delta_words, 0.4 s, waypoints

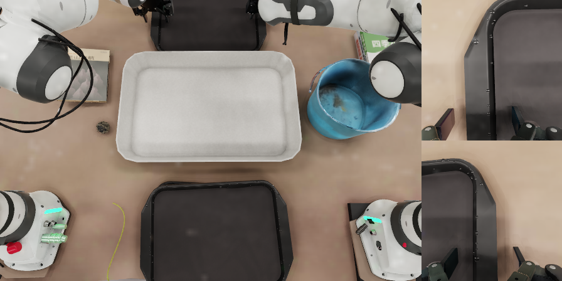R 190 836 735, -11 97 24, 99 11 1, 76. L -206 841 728, -1 99 13, 100 1 1, 76. Camera 860, 0 96 28, 100 0 0

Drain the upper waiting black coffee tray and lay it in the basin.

R up 65 near 29 tipnear 1 close 11 L right 1 up 70 near 27 tipaway 0 close 11
